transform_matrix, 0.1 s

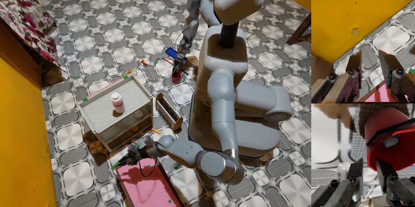R 234 -389 73, 25 45 -86, -73 67 14, 19. L 443 545 353, 82 39 -41, 17 -86 -49, 23. Camera 208 707 1366, 9 -49 -87, -98 -18 0
right matrix: -0.634 -0.732 0.249 0.234 -0.593 0.667 0.451 -0.389 -0.496 0.138 -0.857 0.073; gripper: 0.019
left matrix: 0.541 0.170 0.824 0.443 -0.333 -0.856 0.395 0.545 0.772 -0.488 -0.407 0.353; gripper: 0.023

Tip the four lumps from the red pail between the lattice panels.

right matrix: -0.635 -0.731 0.248 0.234 -0.593 0.668 0.449 -0.390 -0.495 0.138 -0.858 0.069
left matrix: 0.541 0.170 0.824 0.443 -0.333 -0.856 0.396 0.545 0.772 -0.489 -0.406 0.353; gripper: 0.024
